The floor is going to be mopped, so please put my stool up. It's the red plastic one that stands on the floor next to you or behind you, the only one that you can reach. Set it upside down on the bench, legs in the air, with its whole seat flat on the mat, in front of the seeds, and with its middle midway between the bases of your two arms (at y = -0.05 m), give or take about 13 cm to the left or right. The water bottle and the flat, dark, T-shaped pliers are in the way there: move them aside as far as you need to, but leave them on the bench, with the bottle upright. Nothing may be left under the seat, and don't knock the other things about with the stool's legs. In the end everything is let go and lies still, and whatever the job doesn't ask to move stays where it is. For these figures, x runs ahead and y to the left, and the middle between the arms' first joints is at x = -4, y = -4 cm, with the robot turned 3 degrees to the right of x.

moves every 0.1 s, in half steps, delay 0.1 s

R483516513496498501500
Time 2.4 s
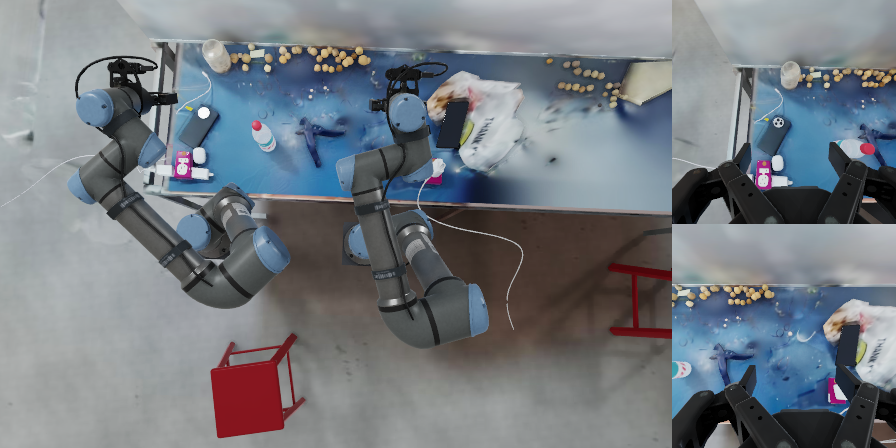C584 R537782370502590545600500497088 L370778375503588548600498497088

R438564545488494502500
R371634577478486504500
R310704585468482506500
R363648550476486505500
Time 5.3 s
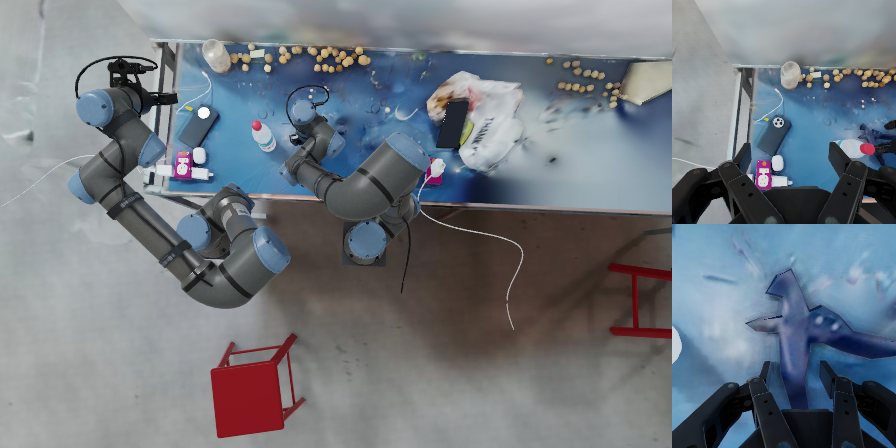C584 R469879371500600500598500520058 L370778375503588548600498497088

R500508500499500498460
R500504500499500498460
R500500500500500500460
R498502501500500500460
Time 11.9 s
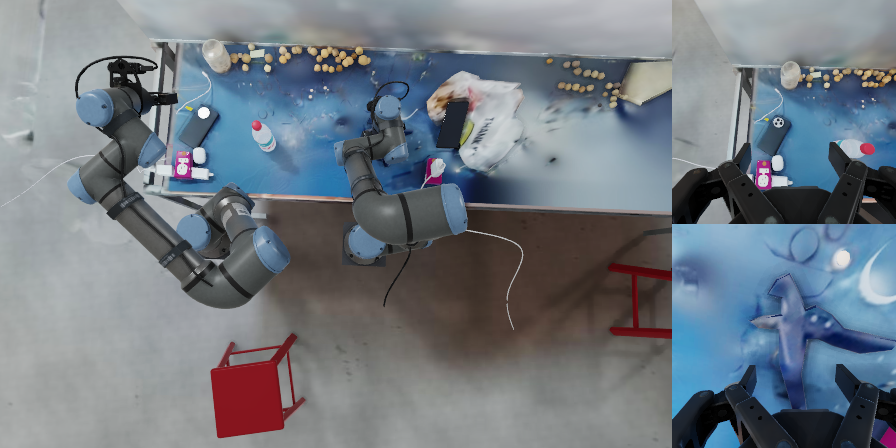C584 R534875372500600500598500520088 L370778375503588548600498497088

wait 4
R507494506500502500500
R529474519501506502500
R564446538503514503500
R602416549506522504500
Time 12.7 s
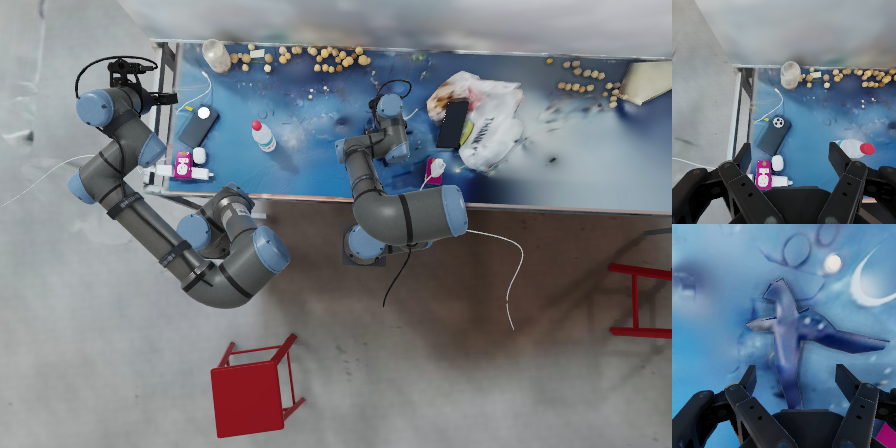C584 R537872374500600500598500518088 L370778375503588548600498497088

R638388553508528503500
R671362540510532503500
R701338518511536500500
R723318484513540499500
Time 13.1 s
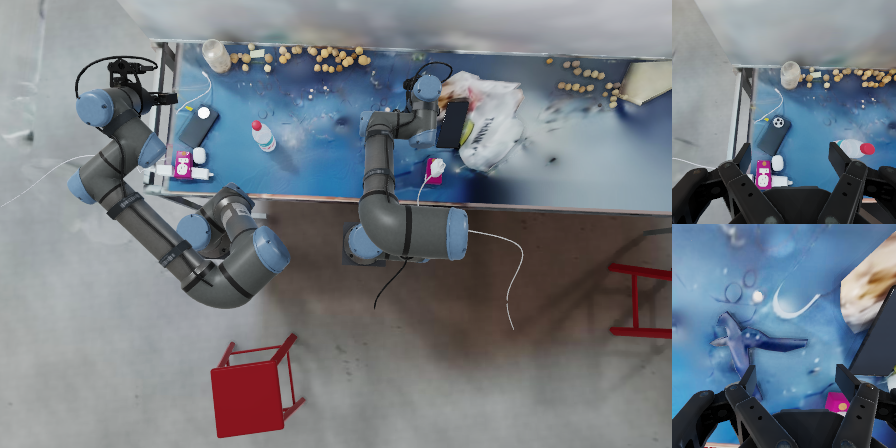C584 R563851382498600505600502500088 L370778375503588548600498497088

R730304447512540498500
R724300407512540498500
R703304374509538496500
R674314355509536496500
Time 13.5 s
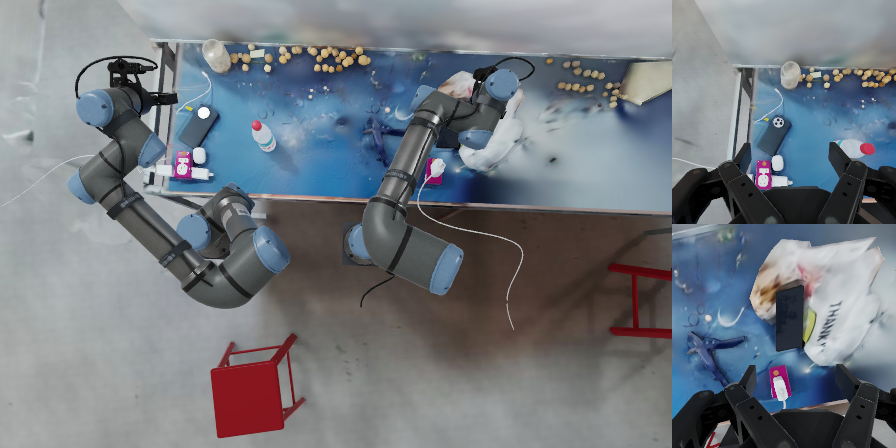C584 R604816371502599513597501475088 L370778375503588548600498497088

R638332350509530495500
R601360359507526495500
R568394387505520496500
R539434428504512499500
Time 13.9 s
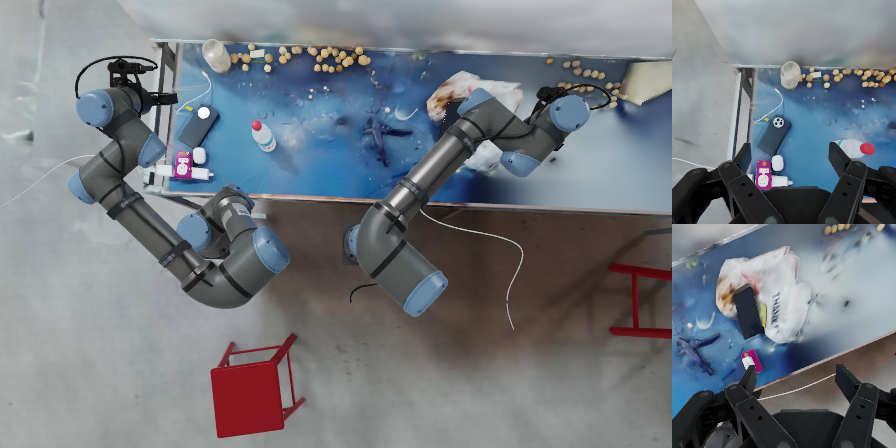C584 R628787345508598517590500457088 L370778375503588548600498497088

R516472468
R503492490
hold
hold
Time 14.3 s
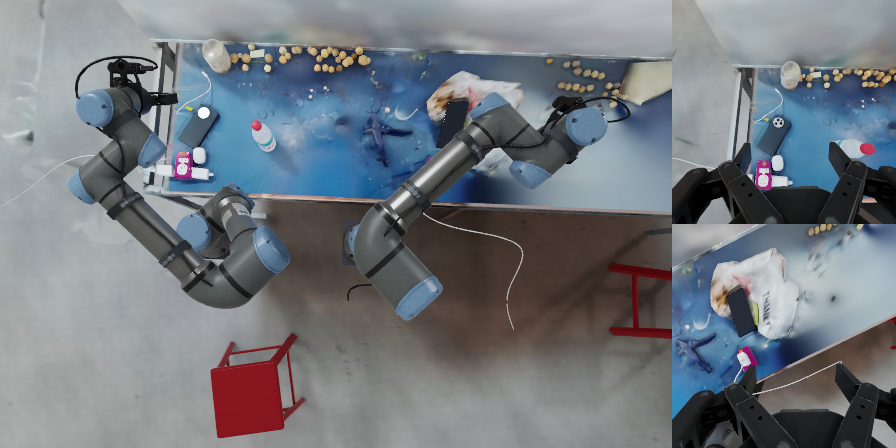C584 R632781339509598518589500454088 L370778375503588548600498497088

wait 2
L505504502
L517516506495502498500
L539534513492506497500
L562552517487508494500
L582564520483510496500
L601576518480512497500
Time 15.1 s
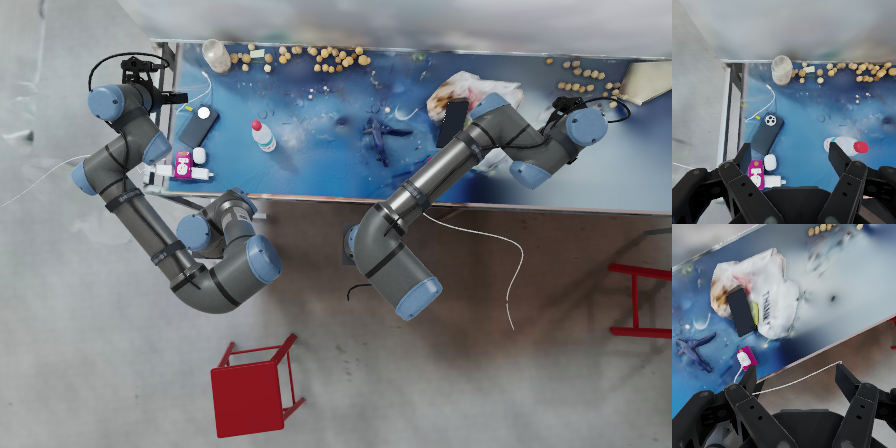C584 R632781339509598518589500454088 L378784377506590543600496494088

L615584514480514499500
L625590504481514501500
L631590495481514505500
L631590485481512507500
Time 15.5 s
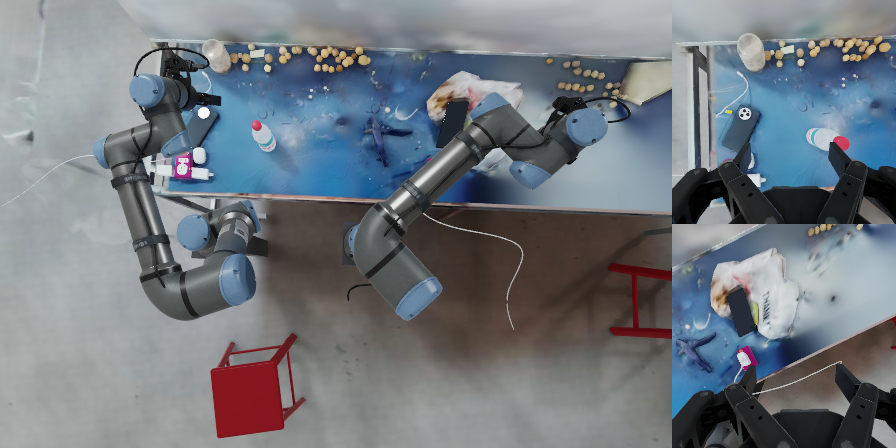C584 R632781339509598518589500454088 L398799379510595531599494486088

L626584476484512508500
L612576468488510509500
L594562467493510509500
L570548471494508507500
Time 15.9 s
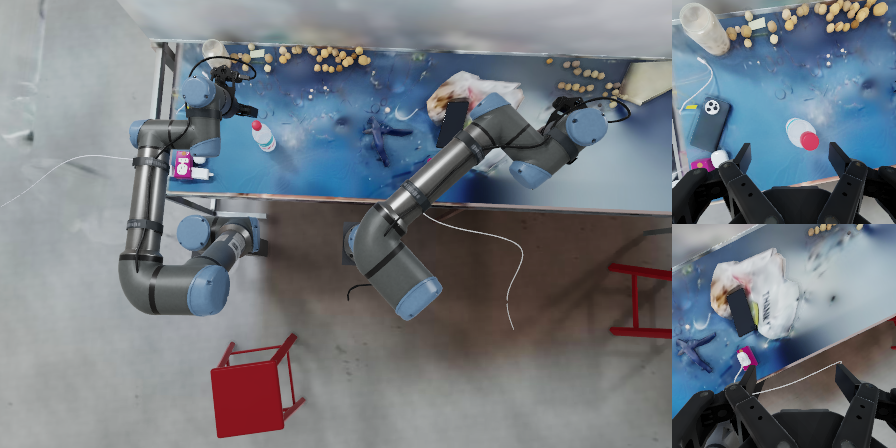C584 R632781339509598518589500454088 L421814375507598521598498479088

L542530482497504503500
L518514491
L504504499
hold
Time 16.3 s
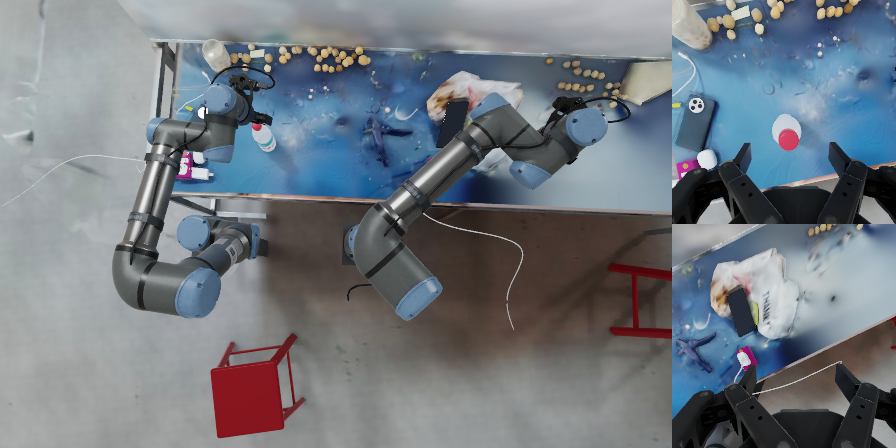C584 R632781339509598518589500454088 L428819372505598519597500477088

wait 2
L500512500500500500492
L501524497500500500492
L501534497500500500484
L501532497500500500491
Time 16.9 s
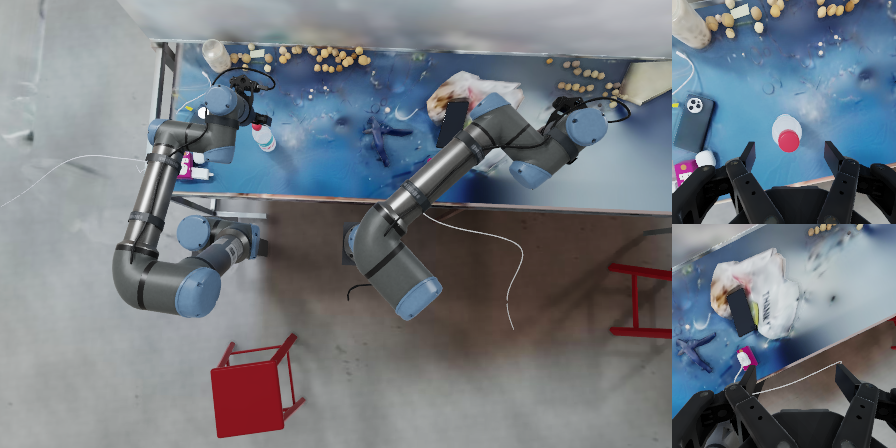C584 R632781339509598518589500454088 L428821372505598519597500477079

L500532500498500501484
L499532498498500501492
L499520498500500500493
L499520498500500500491
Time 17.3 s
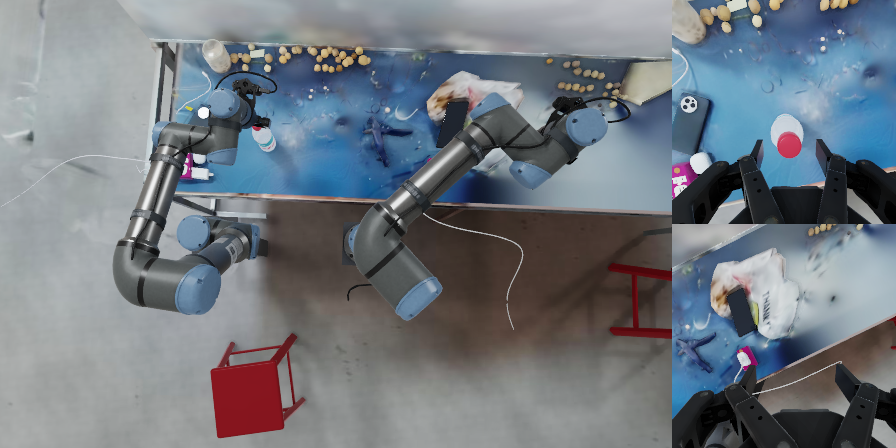C584 R632781339509598518589500454088 L428827371505598519597500477063

L500520500500500500491
L500522500500500500493
L500516500
L499512498
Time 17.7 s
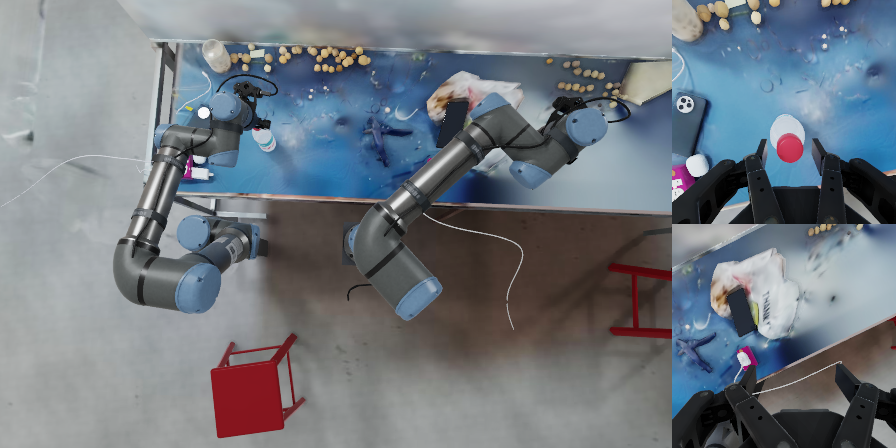C584 R632781339509598518589500454088 L428830371505598519597500477054

L500508500500500500460
L499504498500500500460
L500500500500500500460
L500500500500500500464
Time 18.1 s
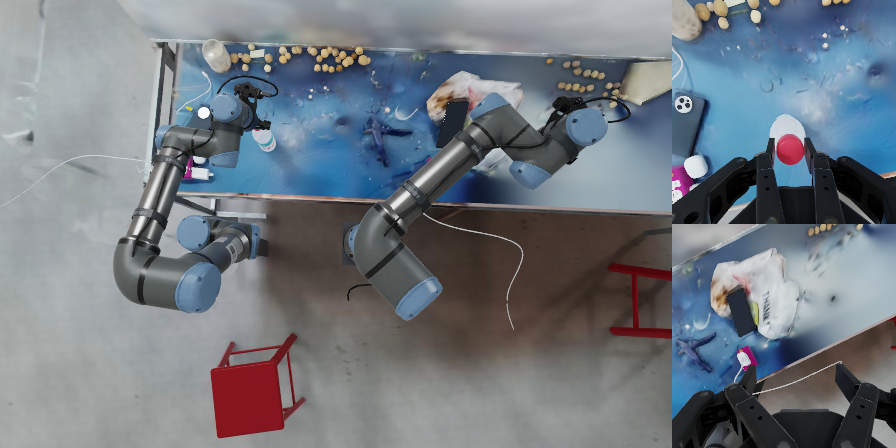C584 R632781339509598518589500454088 L428831371505598519597500477034

L500500500500500500468
L500500500500500500468
L500500500500500500468
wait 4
L500490500
L500480500
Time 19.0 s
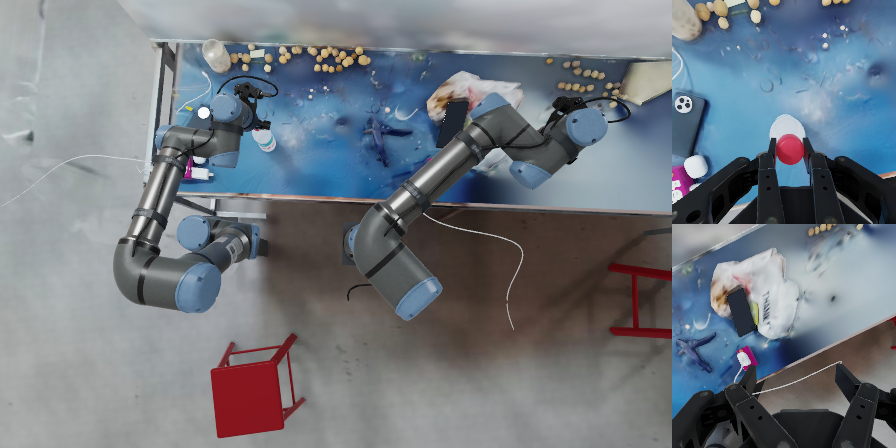C584 R632781339509598518589500454088 L428831371505598519597500477032

L500470500
L501466502
L501476502
L501476502
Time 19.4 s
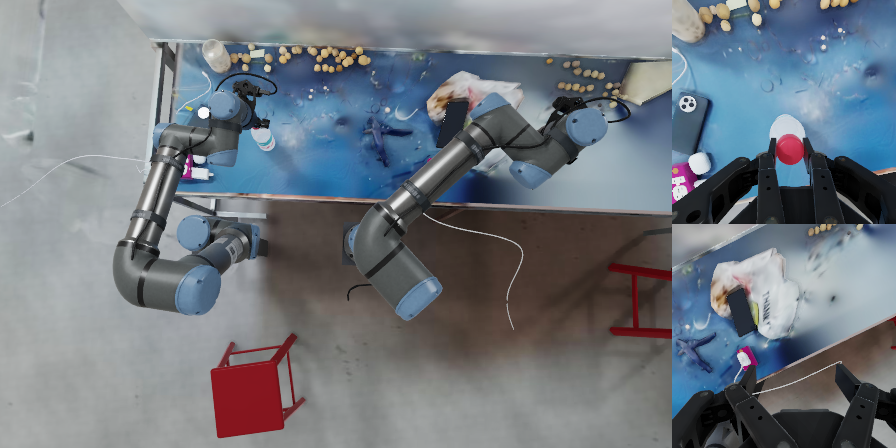C584 R632781339509598518589500454088 L428827371505598519597500477032

L500474500
L500476500
L500486500
hold
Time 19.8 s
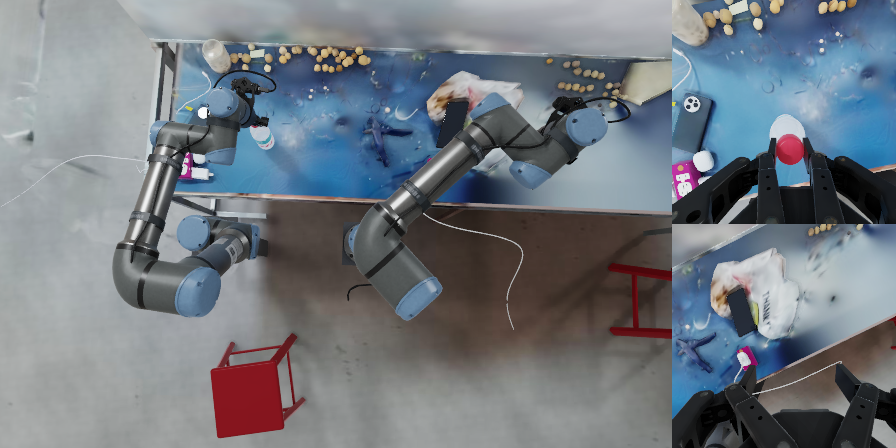C584 R632781339509598518589500454088 L428823371505598519597500477032

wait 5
L495496526
L478488589500494500490
L452486672500486500490
L421496733500480500490
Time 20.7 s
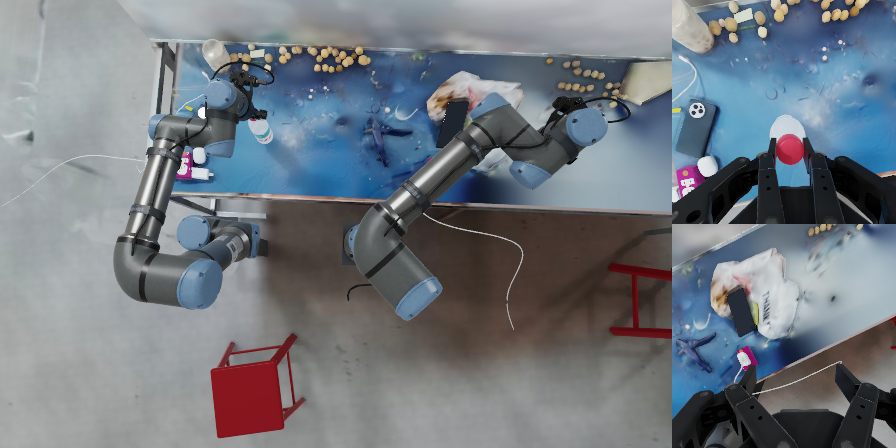C584 R632781339509598518589500454088 L426821381504598520598500479032

L398514746498480501490
L394530718498484501490
L418530646500488500490
L459518567
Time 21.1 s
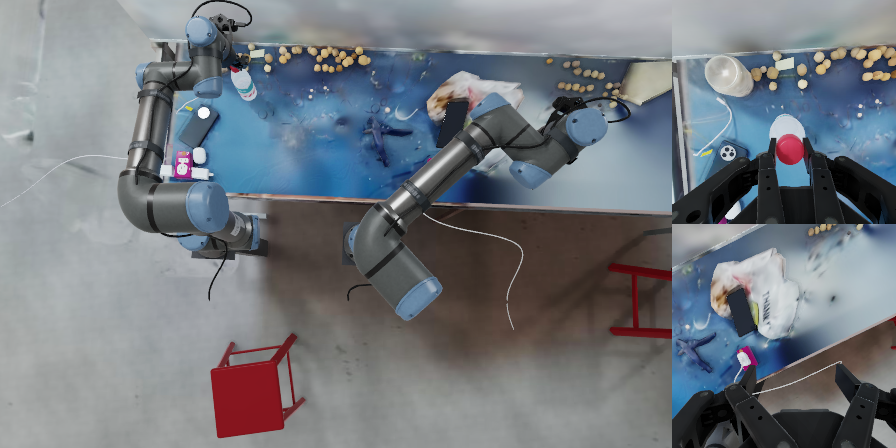C584 R632781339509598518589500454088 L409824422502598520600500490032

L491506516
hold
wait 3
L500514500
L500524500
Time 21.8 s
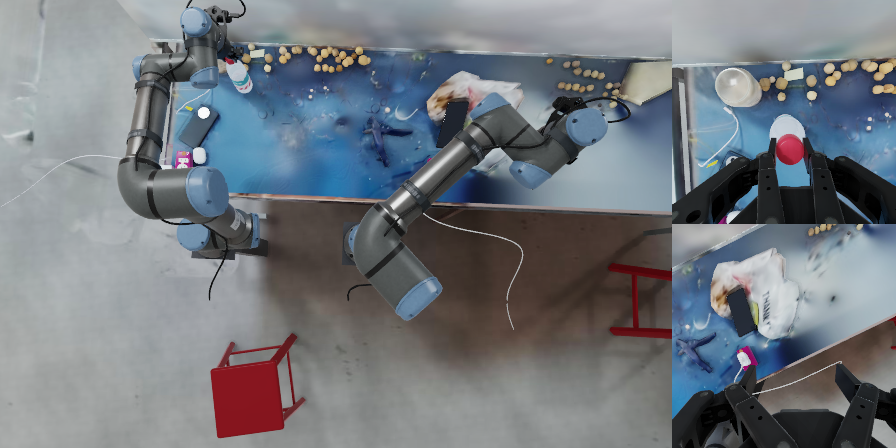C584 R632781339509598518589500454088 L405825427501598520600500492032

L499522498
L499520498
L499520498
L500524500
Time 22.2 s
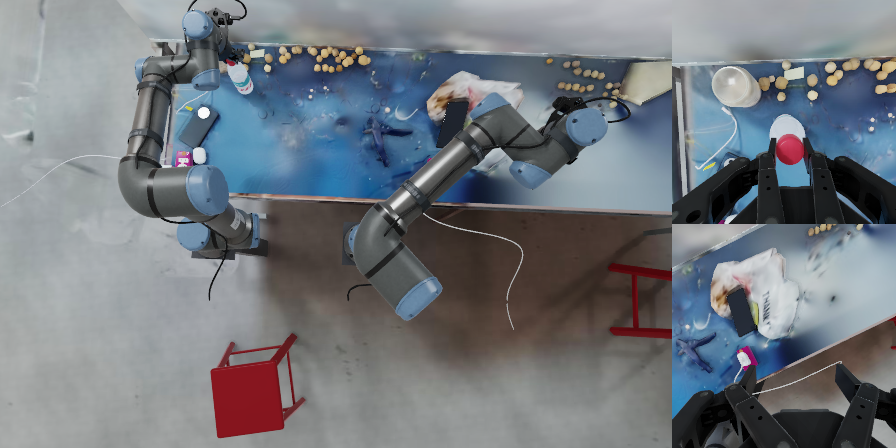C584 R632781339509598518589500454088 L406828427501598520600500492032

L500520500
L499512498498500501528
L499506498498500501528
L499502498498500501528
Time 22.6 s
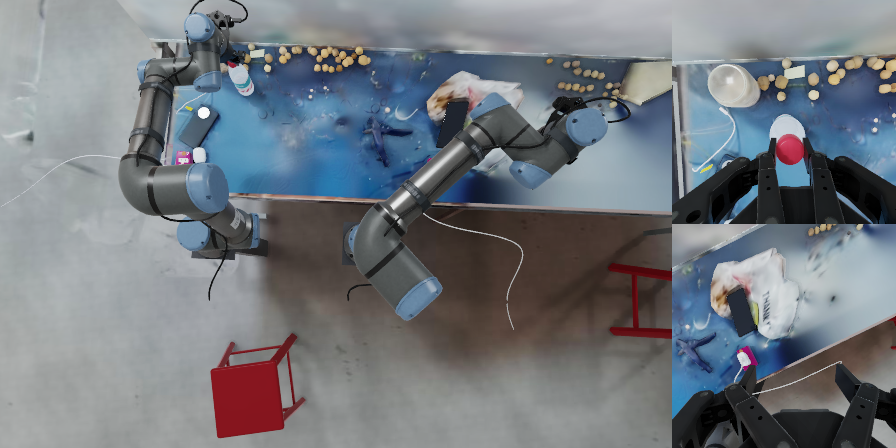C584 R632781339509598518589500454088 L405831427501598520600500492036

L500502500499500498519
L499502498499500498507
hold
hold
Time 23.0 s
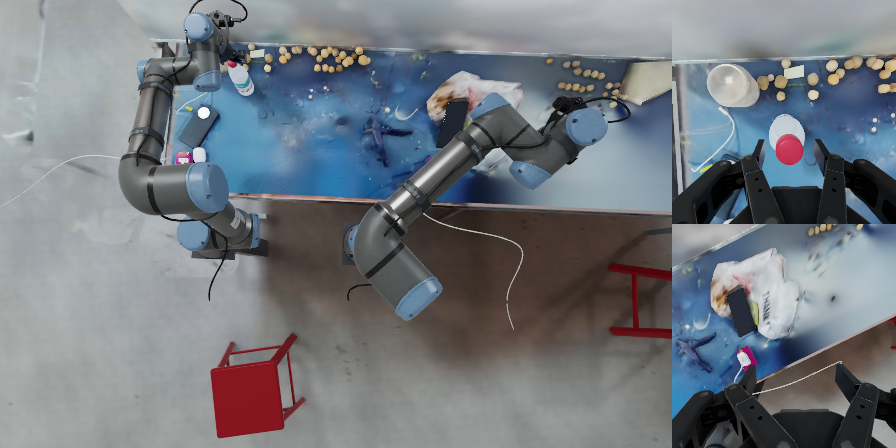C584 R632781339509598518589500454088 L406831427502598520600500492059

hold
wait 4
L500488500500500500514
L500476500500500500514
L501478502501500502513
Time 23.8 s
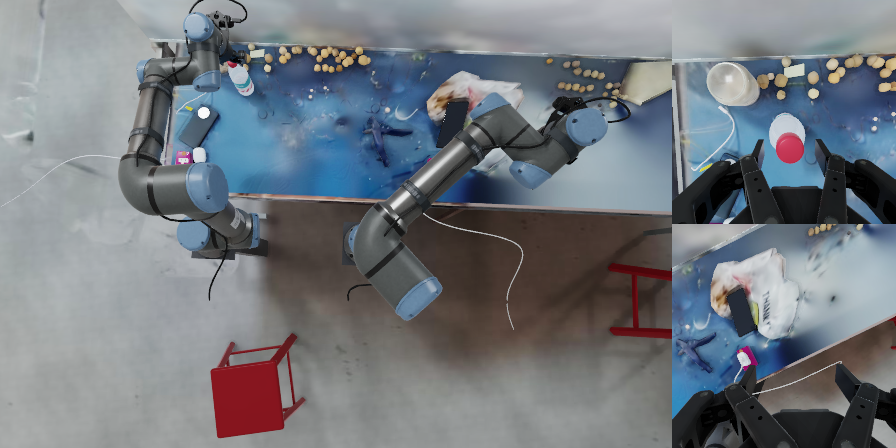C584 R632781339509598518589500454088 L405831426502598519600500492067

L501476502501500502515
L501474502500500500514
L501464502500500500512
L501464502
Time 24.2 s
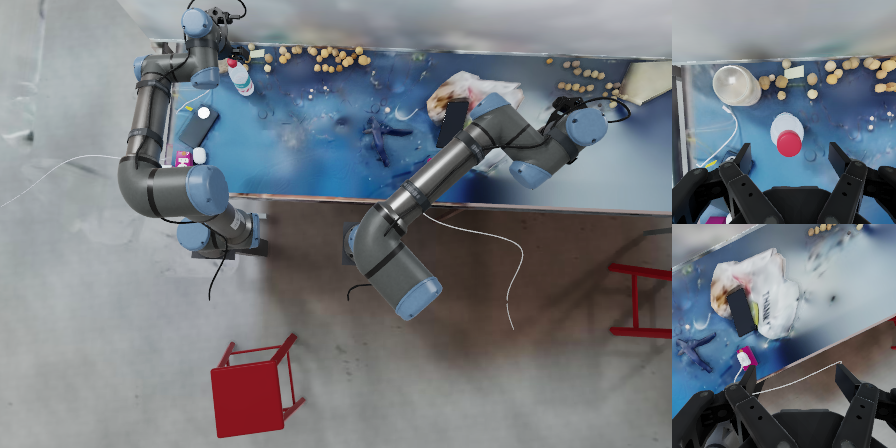C584 R632781339509598518589500454088 L405826427502598519600500492087

L501476502
L501490502
hold
hold
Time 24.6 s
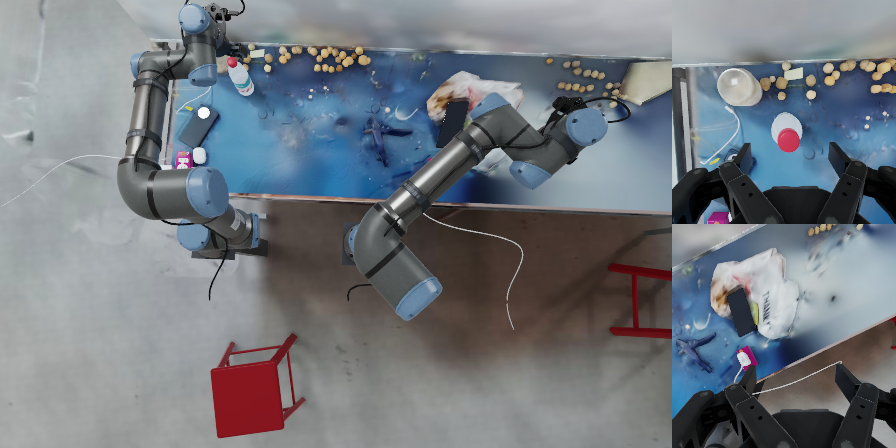C584 R632781339509598518589500454088 L405823427501598519600500492087

hold
L487492501502500499500
L452476499506496493500
L402452494511490489500
L356432486516484485500
L327414473520482486500
L313406457525482488500
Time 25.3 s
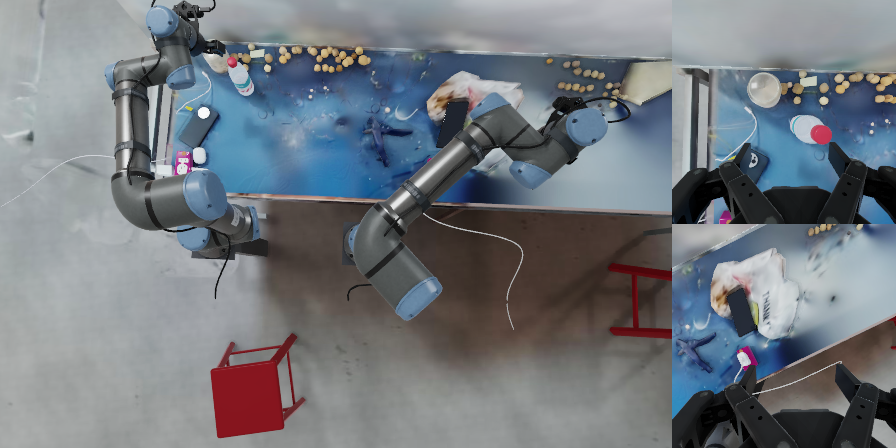C584 R632781339509598518589500454088 L386813425506596527600494499087

L312400443531480491500
L320404431532480494500
L341410425529480498500
L371424429527484503500
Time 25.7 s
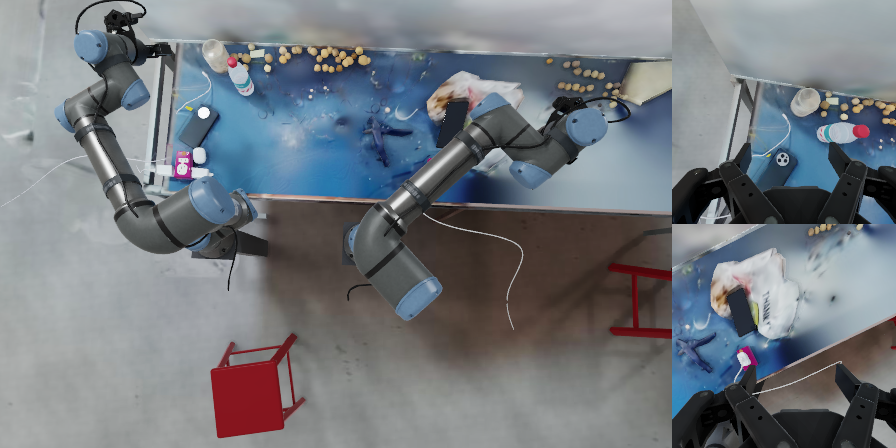C584 R632781339509598518589500454088 L353796415507589545599488509087

L405440442520488503500
L443464462514492503500
L476484481505496502500
L494496496
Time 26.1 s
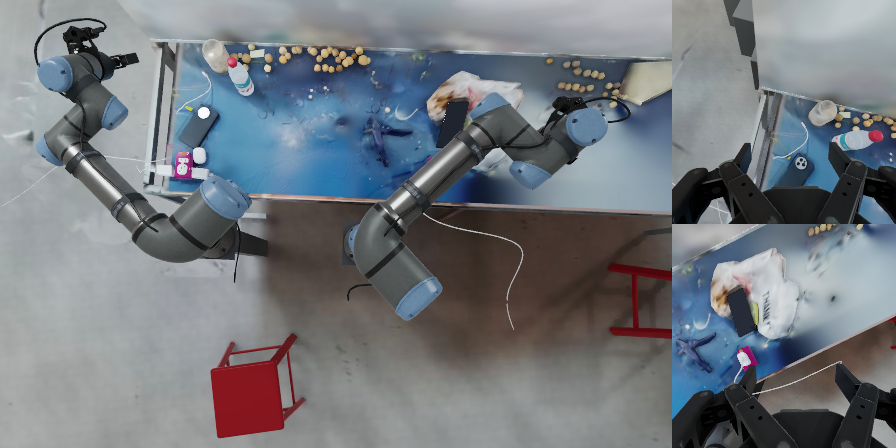C584 R632781339509598518589500454088 L337786405502583556598488515087

hold
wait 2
L496508500499500496500
L480530499498498490500
L461562498496496478500
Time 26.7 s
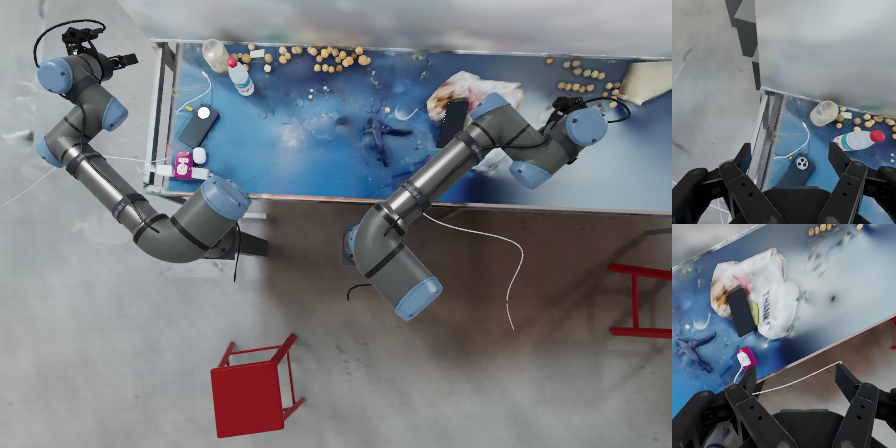C584 R632781339509598518589500454088 L336786405502583556598487515087

L440596493494492466500
L423622484493486453500
L411640474498480445500
L400650461503474435500
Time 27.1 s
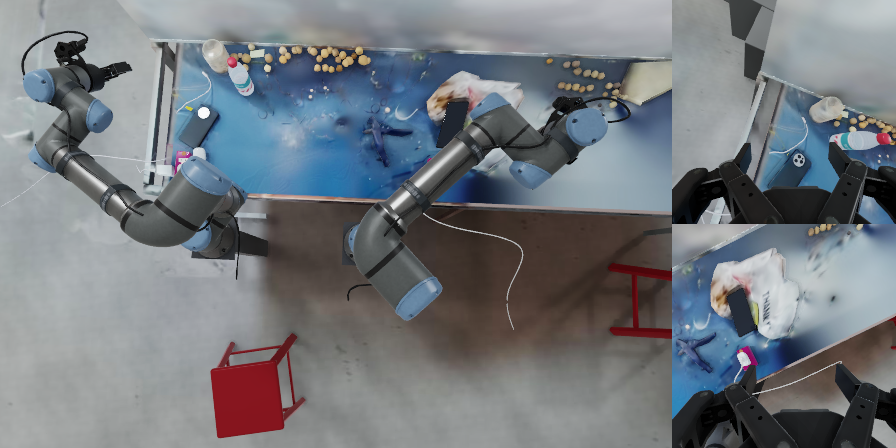C584 R632781339509598518589500454088 L325804403517583554592466522087

L388654448511468427500
L381652434519458420500
L372646420527446419500
L363636404535436418500
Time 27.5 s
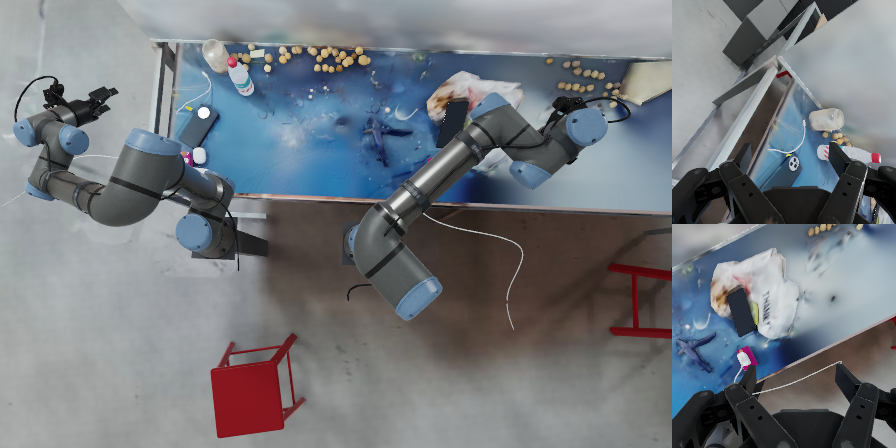C584 R632781339509598518589500454088 L304831393539564566560428535087

L354628384542424420500
L348622363548414422500
L345620338549404426500
L348624314548398430500
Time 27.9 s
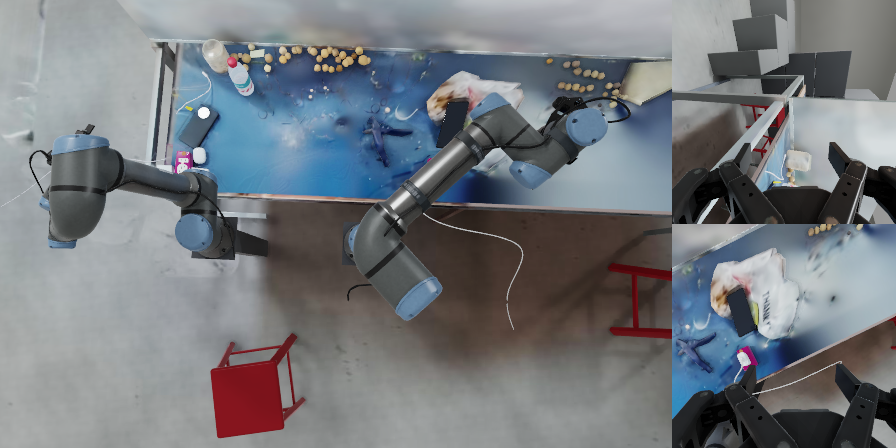C584 R632781339509598518589500454088 L277855371521525595500403525087

L361632292545392434500
L385640276542390437500
L419648268538390441500
L455656269534394442500
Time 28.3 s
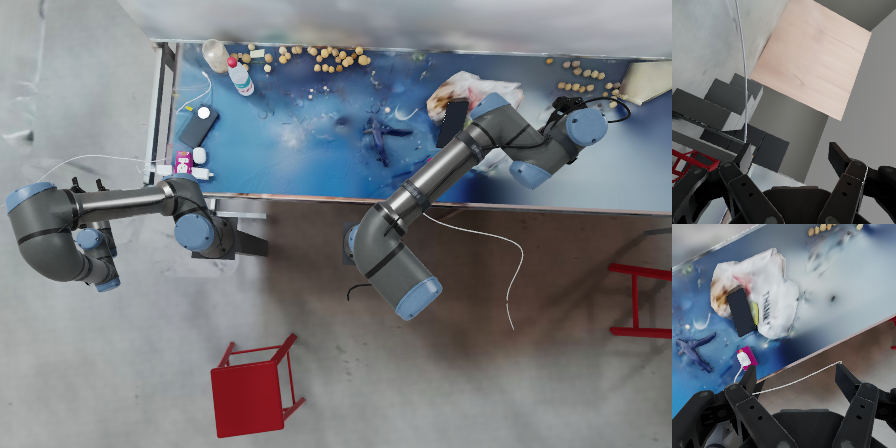C584 R632781339509598518589500454088 L253879333459500591457412481087

L490656281530400444500
L521652306528408444500
L545640337525418448500
L560626370523430453500
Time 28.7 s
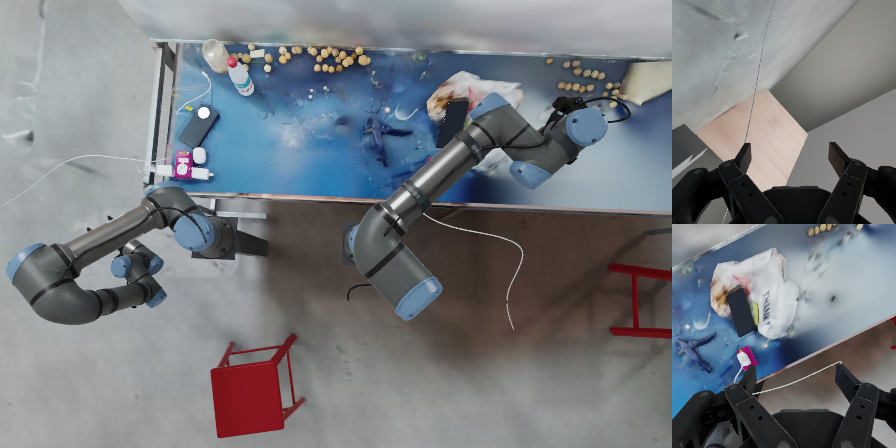C584 R632781339509598518589500454088 L252907295414510550456436437087

L566606402520442458500
L561586430517456466500
L551562453512468474500
L533538475507482485500
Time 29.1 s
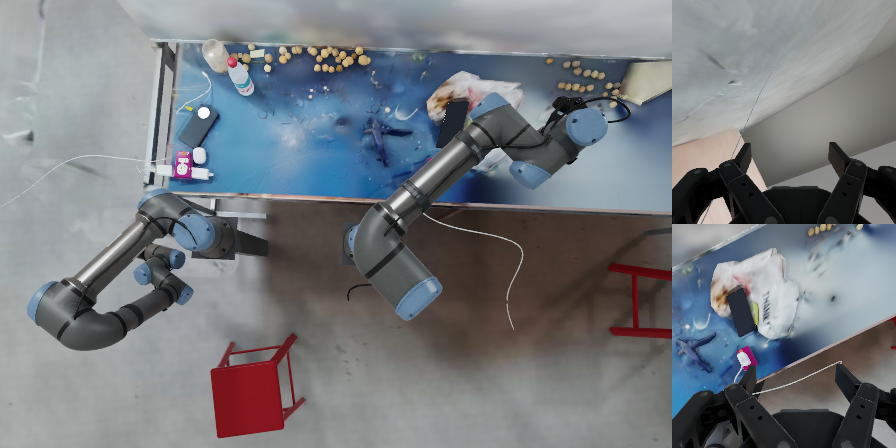C584 R632781339509598518589500454088 L263926277406528521468455417087

L516516492504492494500
L504504499
hold
hold
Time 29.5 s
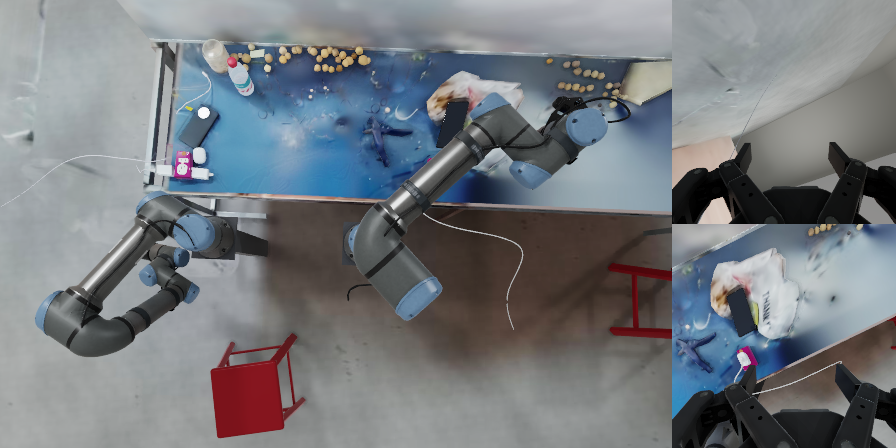C584 R632781339509598518589500454088 L266929275407532516471459414087

hold
L499508481497496499500
L498532432487484499500
L500564359471468496500
L513594286457452493500
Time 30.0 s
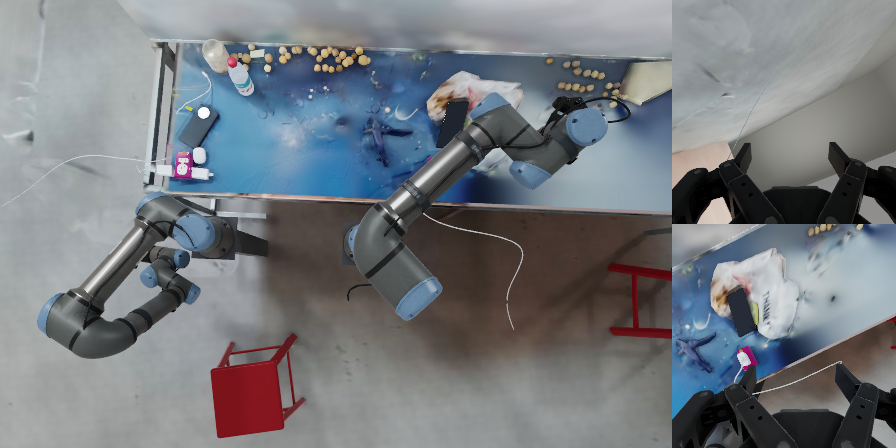C584 R632781339509598518589500454088 L265932268406533509476454414087

L542610226446440488500
L539574310464458490500
L572576289459450488500
L618584252452436482500
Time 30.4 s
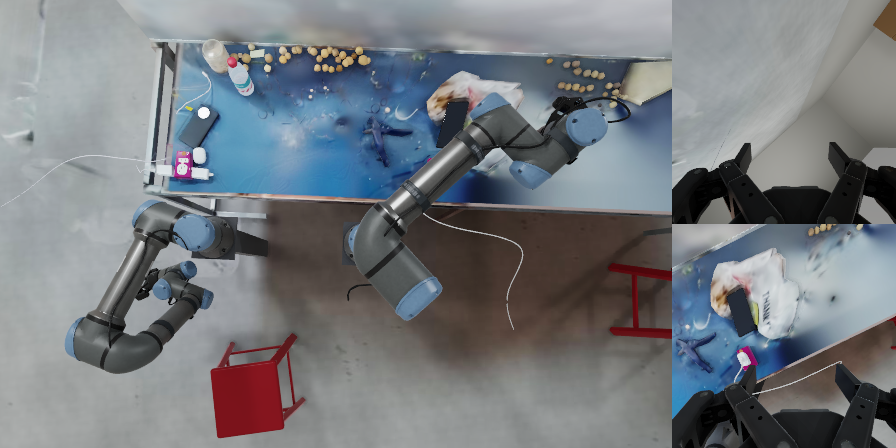C584 R632781339509598518589500454088 L271948228411536471497433426087

L608574282458444484500
L645564295460440479500
L699562290454430475500
L680554319462436478500
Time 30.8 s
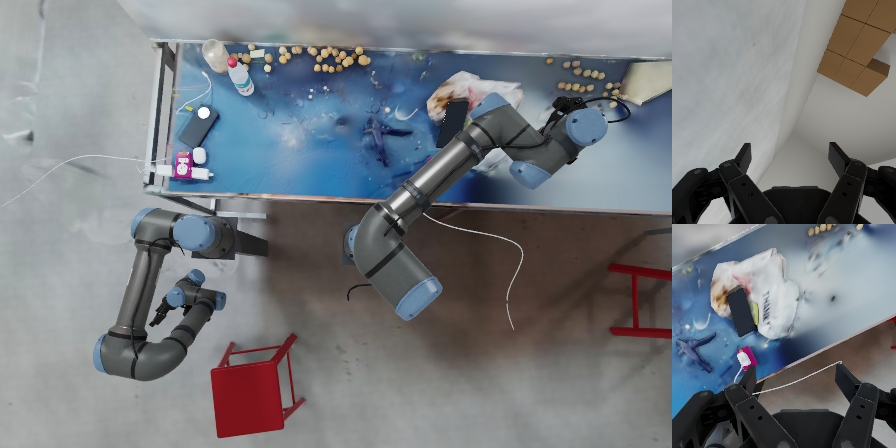C584 R632781339509598518589500454088 L294961187434531431512415449087

L697544359466438477500
L731536376466430472500
L709532395469440475500
L695522439477444479500
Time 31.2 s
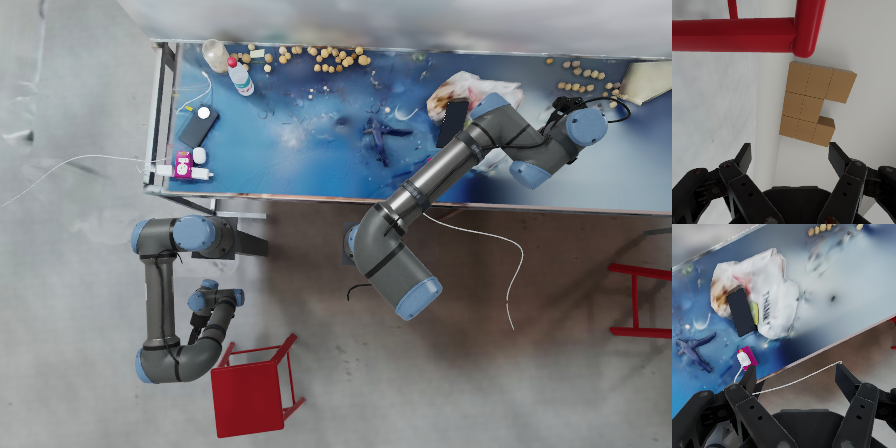C584 R632781339509598518589500454088 L334970158476518405513403478087

L700518463477442479500
L748522471473428474500
L685514498481446479500
L614508506489468487500
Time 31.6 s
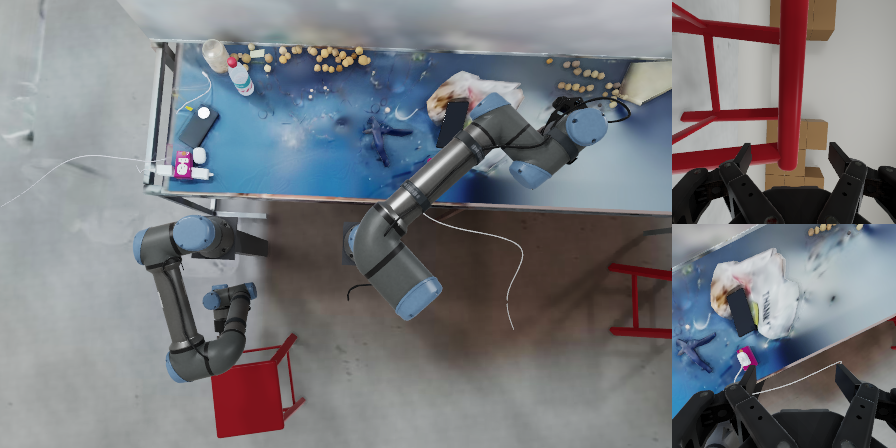C584 R632781339509598518589500454088 L371973151514504401504400497087

L549502505496486495500
L511502502
hold
hold
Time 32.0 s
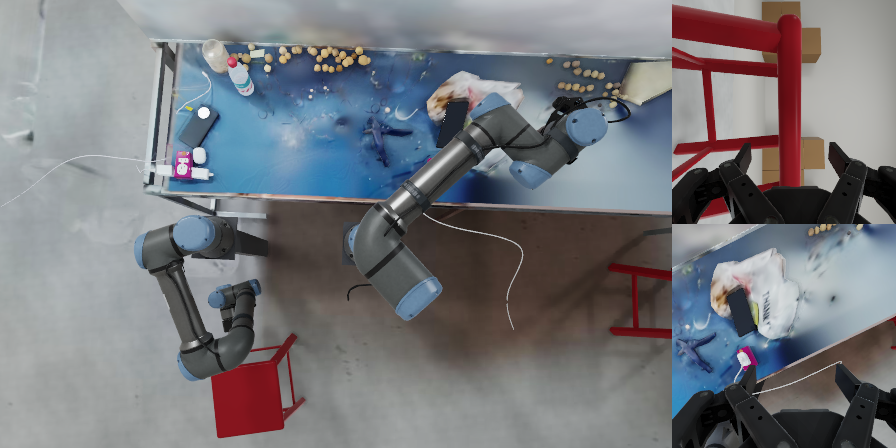C584 R632781339509598518589500454088 L382974152524500403500400500087

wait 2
L503498490
L507498478
L510496469500500500493
L510496469500500500493
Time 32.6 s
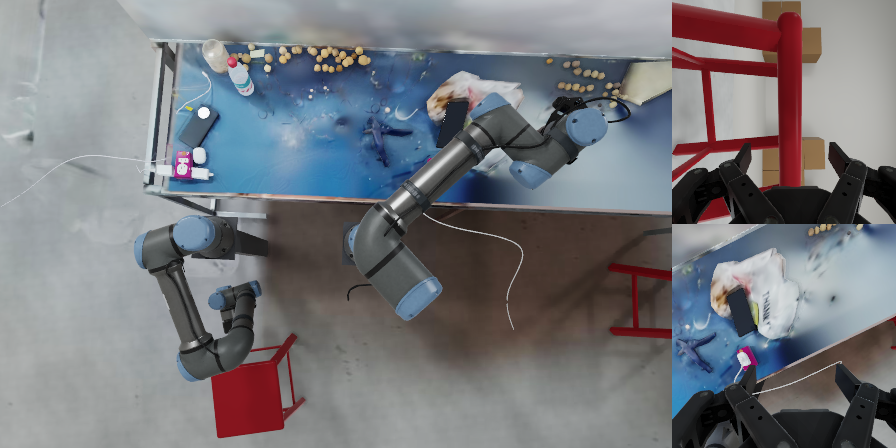C584 R632781339509598518589500454088 L382974150524500403500400500087

L508496469500500500490
L508496469
L508496469499500498494
L510496469
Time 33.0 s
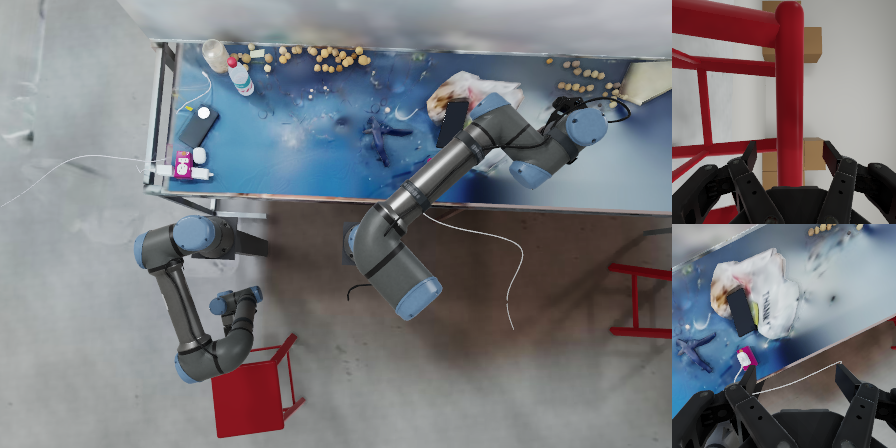C584 R632781339509598518589500454088 L384973144524500403500400500077

L510496469500500500494
L510496469
L508496469500500500493
L508496469
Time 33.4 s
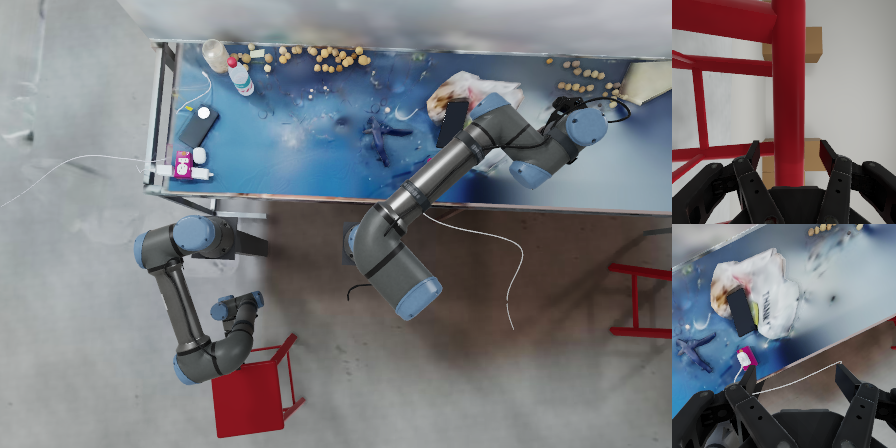C584 R632781339509598518589500454088 L385973139524501403500400499070

L506496476499500498491
L506496481500500500495
L503498490500500500460
L502498493500500500460
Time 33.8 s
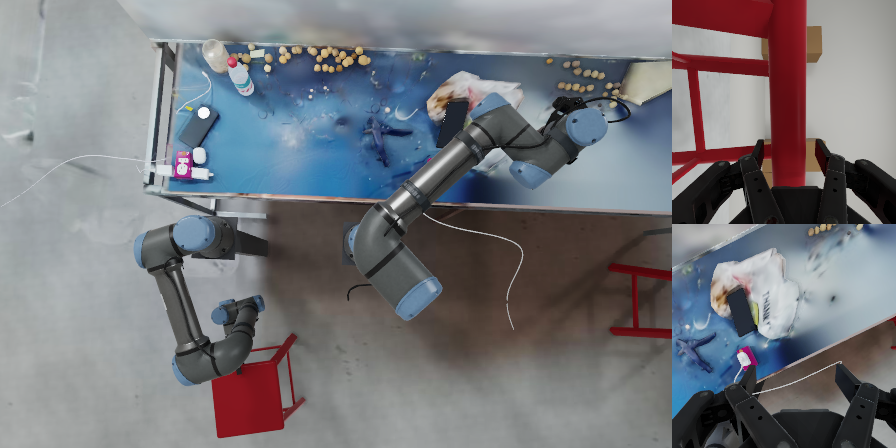C584 R632781339509598518589500454088 L386973135524501403500400499060

L500500500498500501460
L500500500498500501460
L500498500498500501464
L499498498500500500464
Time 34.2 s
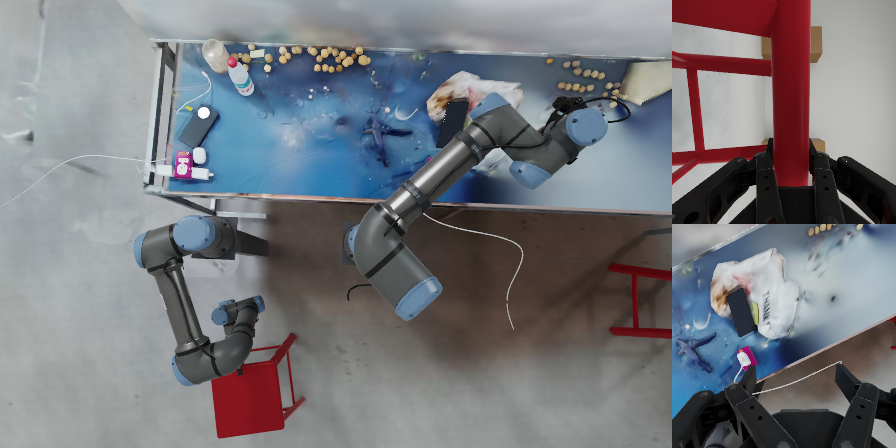C584 R632781339509598518589500454088 L386973135524500403500400500036

L499498498500500500464
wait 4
L500492500
L500486500
L502478499
L501474497
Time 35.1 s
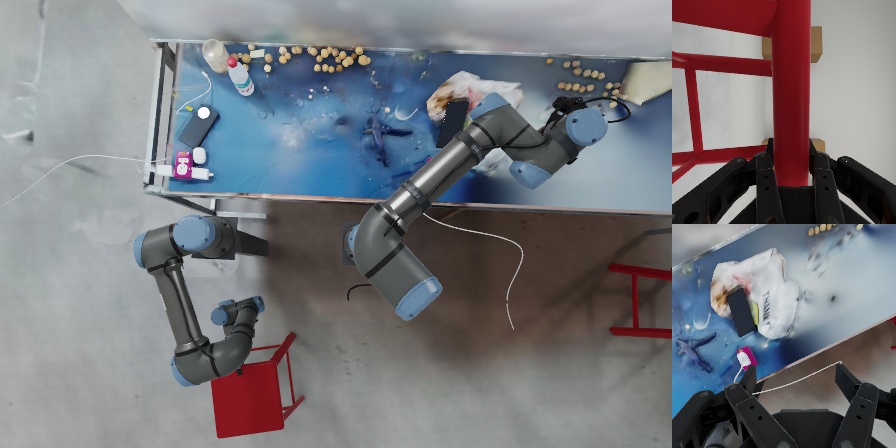C584 R632781339509598518589500454088 L386971135524501403500400500036

L501470497
L501466497
L500476500
L500476500
